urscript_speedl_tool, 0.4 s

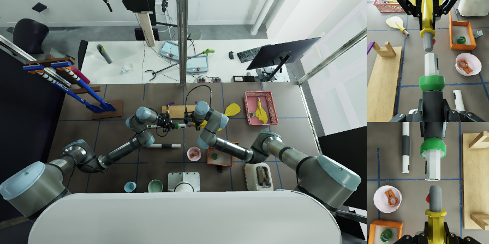R 96 1021 318, -1 100 0, 1 0 100, 26. L -93 1046 314, 51 86 -1, -2 0 -100, 37. Camera 1276, -1 95 32, 100 1 0

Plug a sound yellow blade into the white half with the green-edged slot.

speedl(in_tool([0.001, -0.002, 0.001, 0.00, -0.01, 0.00]), a=5) # right
rq_move(255) # right
speedl(in_tool([0.000, 0.000, 0.000, 0.00, 0.00, 0.00]), a=5) # left
rq_move(255) # left
